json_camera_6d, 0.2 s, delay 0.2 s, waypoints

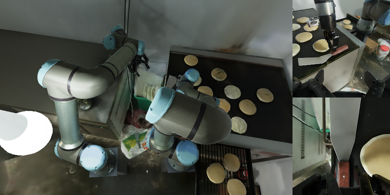R 175 -6 1110, -23 37 90, 95 27 13, 42. L -15 -168 1042, 53 78 35, -71 63 -33, 87. Camera 1178, 0 -47 -88
{"right": {"position": [0.175, -0.006, 1.110], "rotation": [0.194, -0.891, 0.412, 0.954, 0.270, 0.135], "gripper": 0.042}, "left": {"position": [-0.015, -0.168, 1.042], "rotation": [0.473, 0.069, -0.878, -0.705, 0.627, -0.330], "gripper": 0.087}}

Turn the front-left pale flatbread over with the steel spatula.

{"right": {"position": [0.169, 0.004, 1.136], "rotation": [0.190, -0.889, 0.416, 0.952, 0.271, 0.144], "gripper": 0.042}, "left": {"position": [-0.015, -0.168, 1.042], "rotation": [0.472, 0.072, -0.879, -0.710, 0.623, -0.330], "gripper": 0.088}}
